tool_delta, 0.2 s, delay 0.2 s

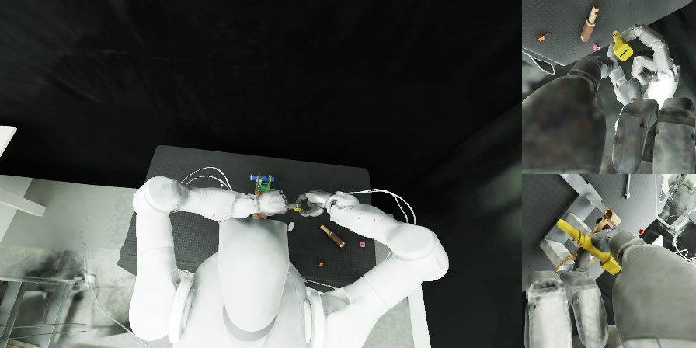R 190 1053 329, -54 80 -25, 12 -22 -97, 9, tips -38 -88 191, -36 -102 191, -21 -77 97, -3 -80 91, 17 -87 79. L 142 996 321, 60 77 22, 71 -64 29, 27, tips -44 83 194, -42 116 194, -20 80 100, 0 82 92, 19 85 84. Camera 1242, 2 90 43, 100 -2 0

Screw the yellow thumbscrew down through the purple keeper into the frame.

R500500500500500500491m500500500 L500499505500500500502t500500500i500499500r500500500l500500500
